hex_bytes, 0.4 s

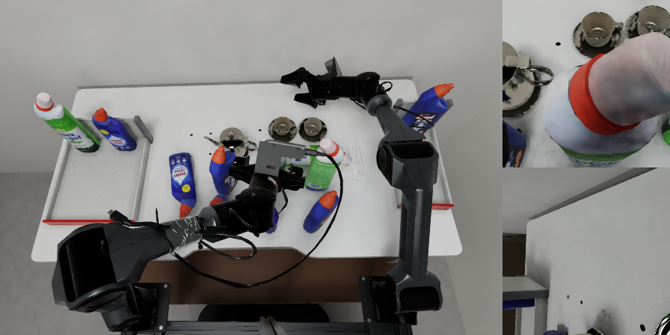R 99 729 586, -83 41 37, 47 88 8, 100. L 23 656 304, 13 70 70, 98 2 -20, 100. Camera 862, -3 91 41, 100 3 0

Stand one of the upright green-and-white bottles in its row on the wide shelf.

8008008008008008000008047DE90D800800800000
